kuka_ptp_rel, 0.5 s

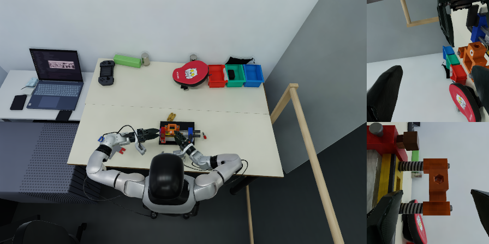R joints -57 -56 101 -31 -15 38 -37, 297 -8 139, 71 70 -1, 1 0 100, 71. L joints -41 80 -44 0 32 -57 20, 268 81 218, 25 -96 -8, 12 11 -99, 69. Camera -155 -40 1126, 48 0 -88, 3 -100 2

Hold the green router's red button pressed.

R: PTP_REL {A1 3.76, A2 -13.51, A3 6.67, A4 -11.72, A5 -7.75, A6 0.67, A7 -4.27}
R: GRIP(75.2)
L: PTP_REL {A1 9.23, A2 4.90, A3 -4.60, A4 -9.60, A5 -13.07, A6 6.93, A7 -1.92}
L: GRIP(81.5)
